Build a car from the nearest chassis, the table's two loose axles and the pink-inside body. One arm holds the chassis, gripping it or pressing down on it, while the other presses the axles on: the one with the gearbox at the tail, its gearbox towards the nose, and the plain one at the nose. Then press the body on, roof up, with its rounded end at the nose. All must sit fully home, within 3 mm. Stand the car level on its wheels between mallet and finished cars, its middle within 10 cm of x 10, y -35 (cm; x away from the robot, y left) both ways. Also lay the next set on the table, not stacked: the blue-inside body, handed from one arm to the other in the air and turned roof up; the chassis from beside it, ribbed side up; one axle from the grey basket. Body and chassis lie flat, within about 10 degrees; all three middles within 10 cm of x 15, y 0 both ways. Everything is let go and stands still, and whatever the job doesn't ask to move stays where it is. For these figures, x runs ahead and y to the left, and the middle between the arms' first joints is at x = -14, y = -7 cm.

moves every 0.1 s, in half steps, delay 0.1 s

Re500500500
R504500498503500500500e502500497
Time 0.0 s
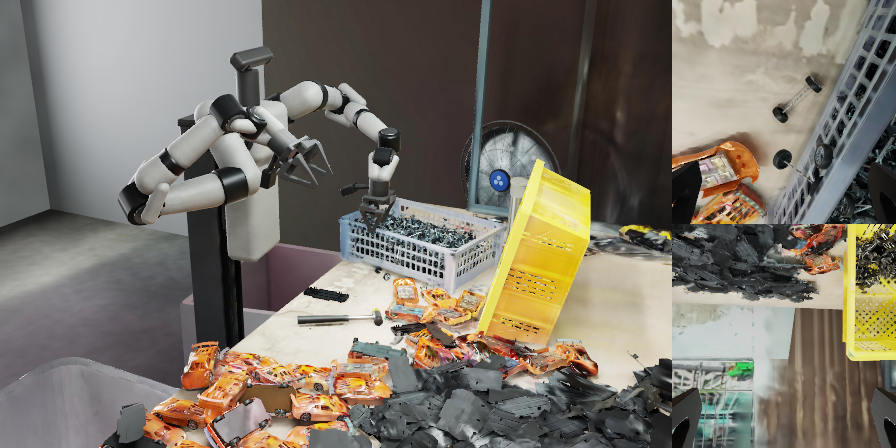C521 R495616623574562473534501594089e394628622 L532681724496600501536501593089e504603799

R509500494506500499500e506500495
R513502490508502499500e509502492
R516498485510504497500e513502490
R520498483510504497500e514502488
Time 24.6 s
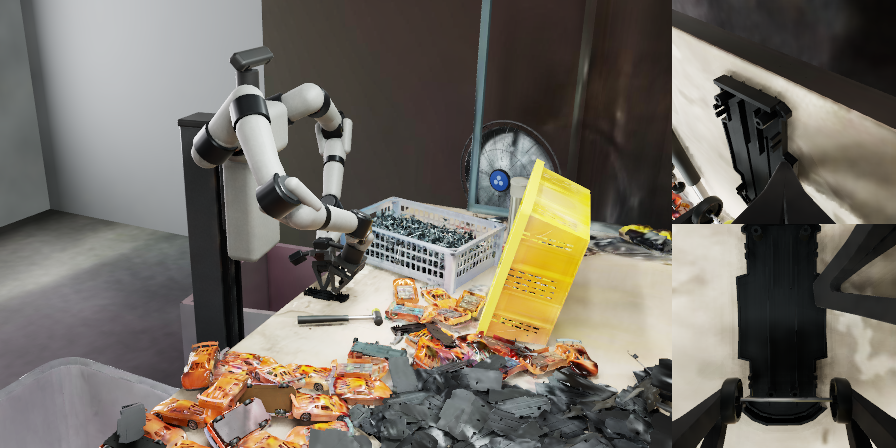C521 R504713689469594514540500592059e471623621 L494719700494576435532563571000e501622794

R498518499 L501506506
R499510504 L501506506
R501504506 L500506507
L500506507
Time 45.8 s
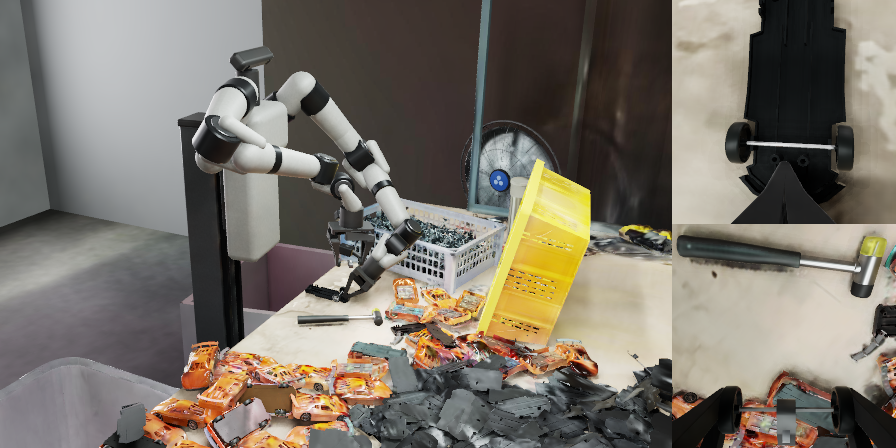C521 R509674648497600494597505523060e441588607 L508718688435576504529519594000e520633750

R447482613502440501490 L501510508
R448496616502438501490e541484516 L501510508
R447518620503438500490e563494520 L501510508
R458526616502440491490 L501510508
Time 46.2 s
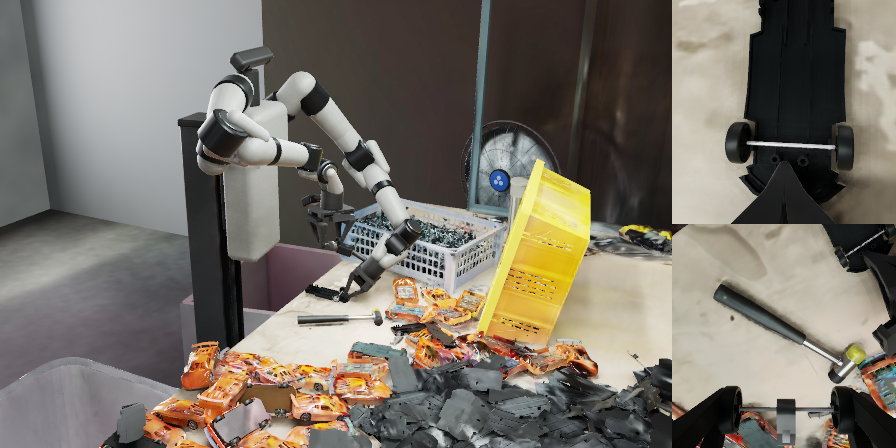C521 R497672670497600493579507561060e446586609 L508718688435576504529519594000e520633750

R462552607502444491490 L501510508
R457574603504448495490 L501510508
R470596580505458494490 L501510508
R472608567505464494490e585574547 L501510508
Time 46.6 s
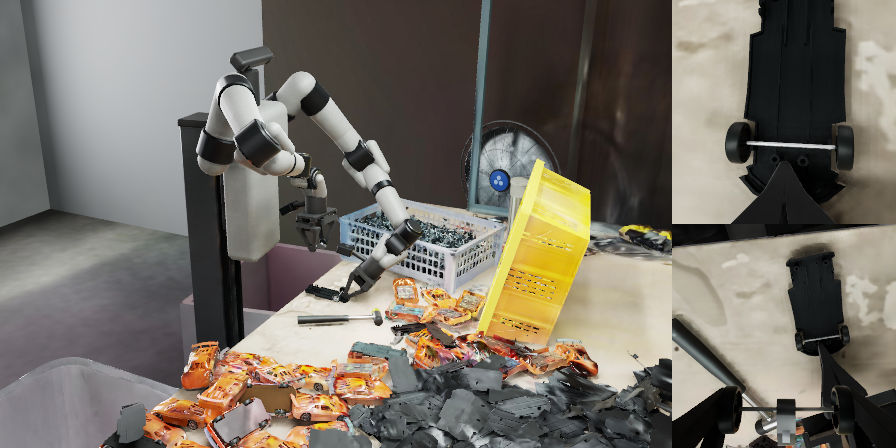C521 R490684690505600494550503586060e462594615 L508718688435576504529519594000e520633750

R482608544504474495490e563572543 L501510508
R490600530502480497490 L501510508
R494576515501490498490 L501510508
R490558507 L501510508
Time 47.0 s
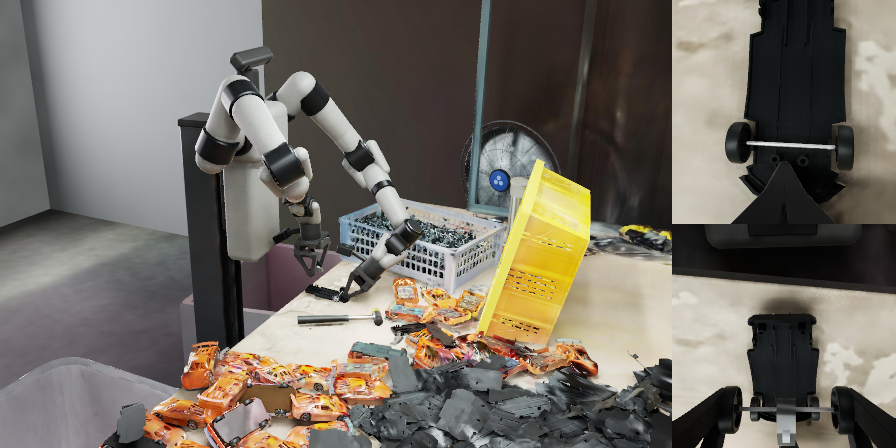C521 R488705696509600495536501593060e474607622 L508718688435576504529519594000e520633750

R494526508 L501510508
R498510503e492516497 L501510508
R496502502e492510494 L501510508
R494502501 L501510508
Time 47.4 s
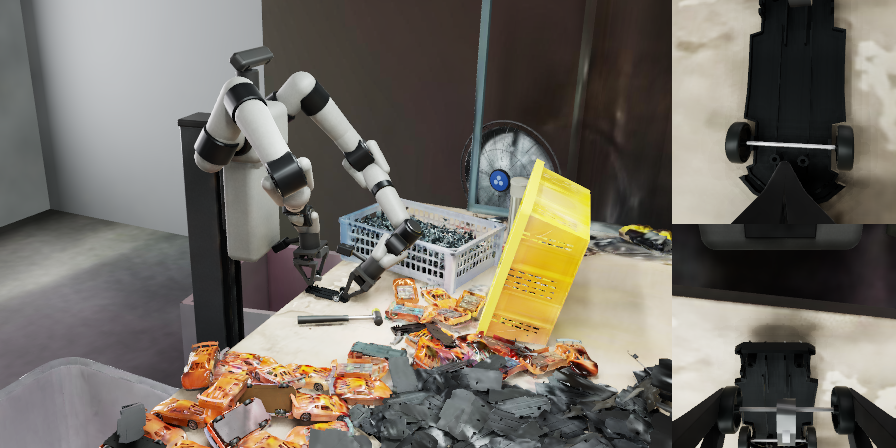C521 R487710698509600497535499594060e474612623 L508718688435576504529519594000e520633750

R496500499 L501510508
R496500499 L501510508
R496500499 L501510508
L501510508
L501510508
L501510508
L502510507
L501510508
R500510493 L501510508
R504518485500502500490 L502510507
R505520486 L501510508
